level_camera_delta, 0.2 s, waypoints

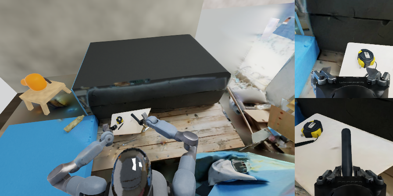R -122 1161 767, -44 75 49, 75 0 66, 29. L -396 1082 669, -22 64 74, 96 0 29, 88. Camera 1387, -2 72 69, 100 3 0

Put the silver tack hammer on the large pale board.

R483502508500501499471 L500500500500500500499
